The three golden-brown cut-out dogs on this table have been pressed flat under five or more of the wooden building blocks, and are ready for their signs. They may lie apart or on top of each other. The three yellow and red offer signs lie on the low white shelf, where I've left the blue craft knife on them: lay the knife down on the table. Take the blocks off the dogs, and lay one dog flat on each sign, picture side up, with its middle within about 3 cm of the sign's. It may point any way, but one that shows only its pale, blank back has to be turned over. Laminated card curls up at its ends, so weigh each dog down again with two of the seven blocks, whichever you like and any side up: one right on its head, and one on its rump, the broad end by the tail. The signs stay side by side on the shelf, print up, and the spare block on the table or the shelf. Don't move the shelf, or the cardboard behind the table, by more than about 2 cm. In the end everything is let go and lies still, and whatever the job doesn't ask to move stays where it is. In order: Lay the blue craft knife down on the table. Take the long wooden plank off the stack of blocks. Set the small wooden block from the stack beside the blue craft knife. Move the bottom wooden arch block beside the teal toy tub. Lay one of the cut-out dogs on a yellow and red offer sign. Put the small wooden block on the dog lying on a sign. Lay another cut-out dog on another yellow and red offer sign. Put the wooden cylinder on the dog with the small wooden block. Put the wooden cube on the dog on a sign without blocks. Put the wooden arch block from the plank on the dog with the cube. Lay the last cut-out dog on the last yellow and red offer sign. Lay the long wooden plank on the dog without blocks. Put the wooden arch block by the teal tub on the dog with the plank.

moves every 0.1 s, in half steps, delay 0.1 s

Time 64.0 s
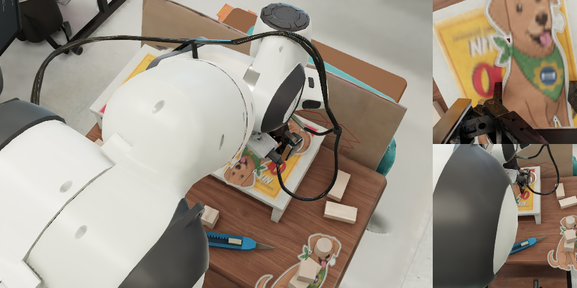C559 R522722383499600498433501574066e471596294

R511498507504500497516
R504498501502500500516
R500496500500500500509
R498492500
R498490498
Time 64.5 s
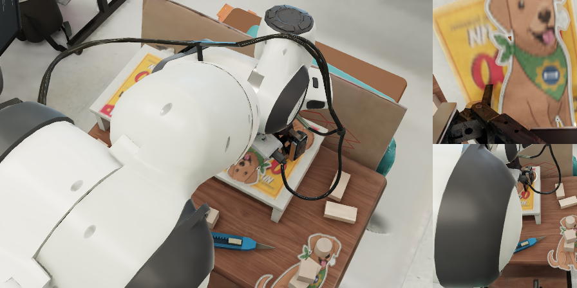C559 R524723385500600500433500575082e472598295

R496492499
R495492497
R494494497
R494494497
R495494495
R495494495
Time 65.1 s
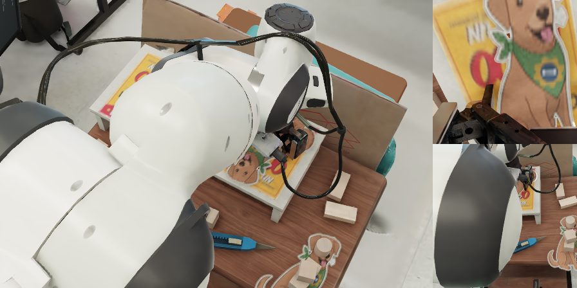C559 R524722385500600500433500574082e472598295

R497496492
R495498493
R495500493
R495500493
R495500493
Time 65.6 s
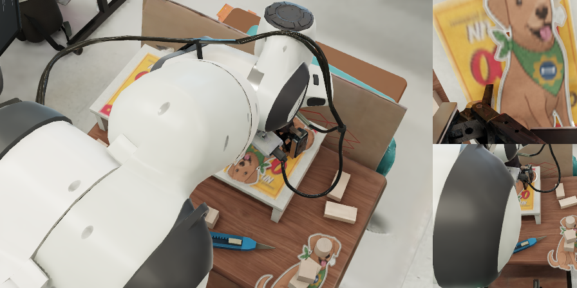C559 R524722385501600500433500574082e472597295

R495500495
R497500496
hold
hold
hold
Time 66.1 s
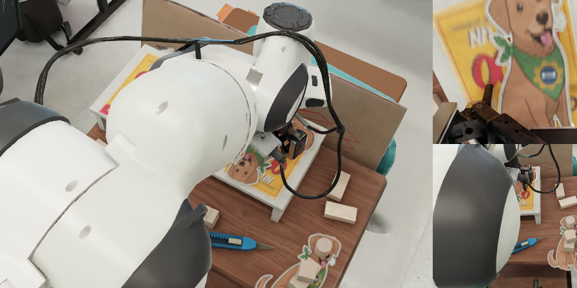C559 R523721384501600499433501575082e470595294

hold
R496478499
R492456497500504500500
R466448485500518500500
R440448474500532502500
R438464474502530502500
R425476468500534502500
R418486465502540502500
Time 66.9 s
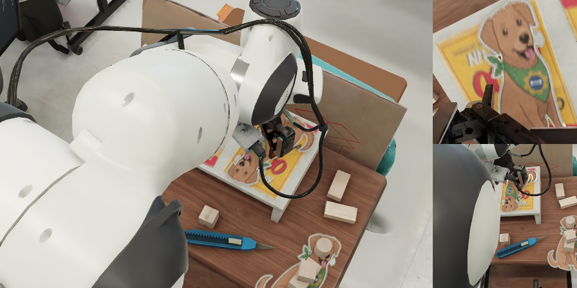C559 R516714381500600498445502583082e466590291

R432494473504534501500
R428496474506536499500
R426498472506540497500
R438498478506534497500
R432496477508536497500
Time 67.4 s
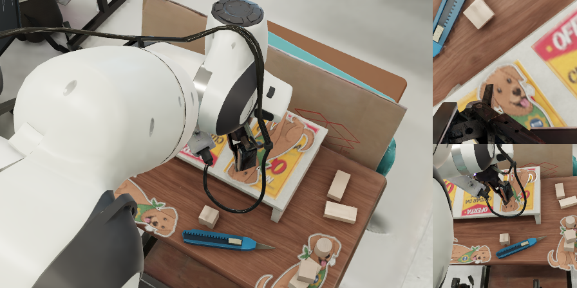C559 R501713374500600496468503595082e458582287

R428496475508540497500
R441496480508534499500
R434496477508536499500
R430494475508540499500
R443494482508534497500
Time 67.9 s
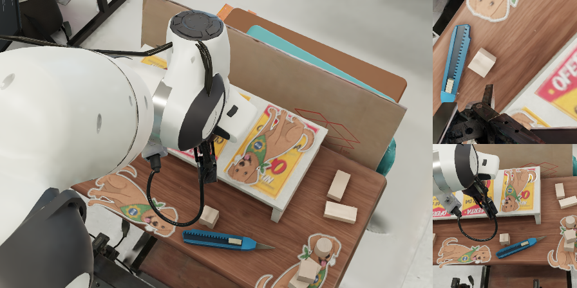C559 R489713369499600497488503599082e451578284

R435496479508536497500
R428496477508540497500
R439496484508534499500
R435504483508536499500
R431510481508540499500
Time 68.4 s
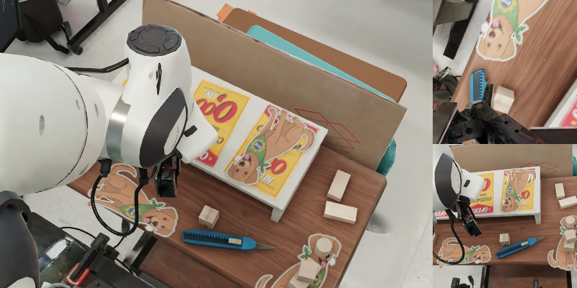C559 R477714363500600496510504599082e444574280

R444512485508534499500
R446526489508534499500
R453534494508534499500
R459540497508532499500
R472530504508522499500
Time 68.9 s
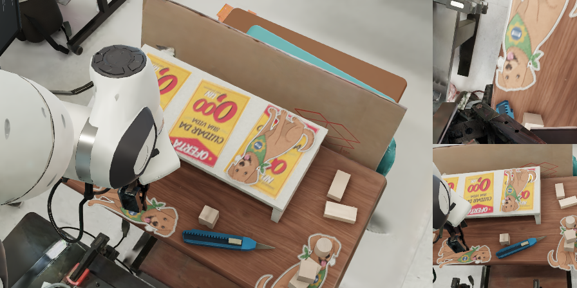C559 R466719358500600497532503595082e441573279

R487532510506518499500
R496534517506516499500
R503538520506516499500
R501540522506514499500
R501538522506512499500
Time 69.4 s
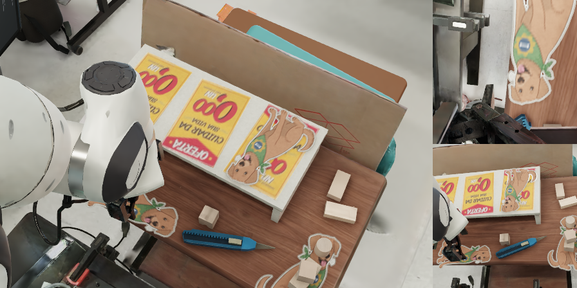C559 R464723356499600497544503590082e441574281

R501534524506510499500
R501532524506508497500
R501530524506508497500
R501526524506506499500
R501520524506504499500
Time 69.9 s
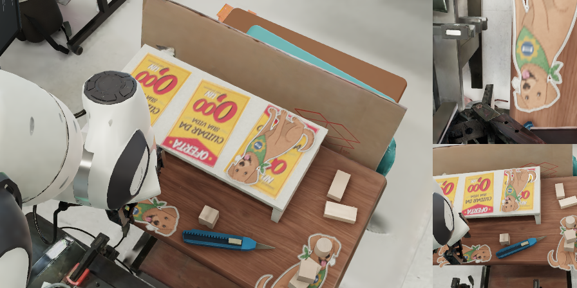C559 R463728356499600497550503587082e443575283

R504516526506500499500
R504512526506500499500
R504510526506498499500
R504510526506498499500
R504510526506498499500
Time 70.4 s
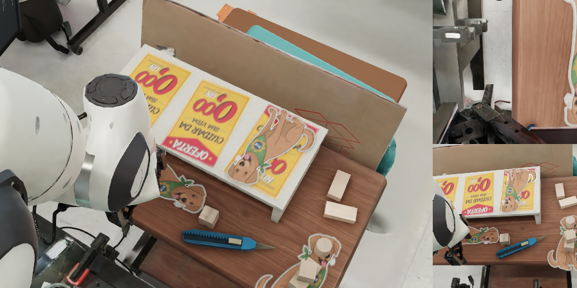C559 R463728356499600497551503586082e444576284

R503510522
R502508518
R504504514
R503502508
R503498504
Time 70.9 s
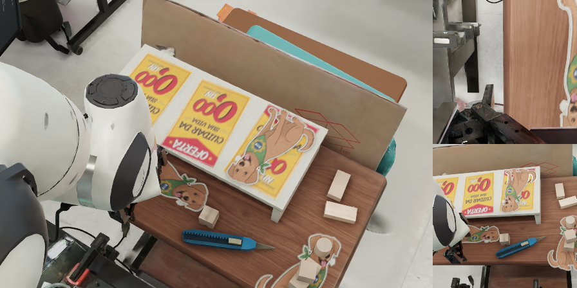C559 R464730359500600499550501587082e445577286

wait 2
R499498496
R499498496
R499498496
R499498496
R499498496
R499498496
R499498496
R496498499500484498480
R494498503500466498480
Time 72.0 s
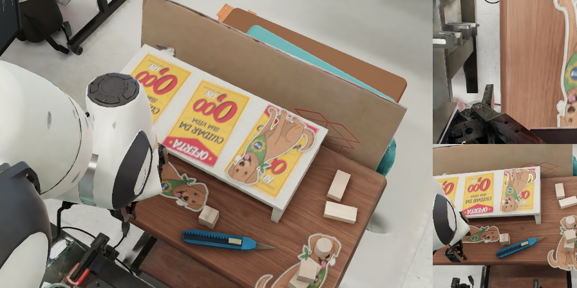C559 R464730359500600500549500587080e445577287

R489498510500452500482
R484498514500444502492
R479498523500442502500
R478498529500440502500
R477500537500440502500
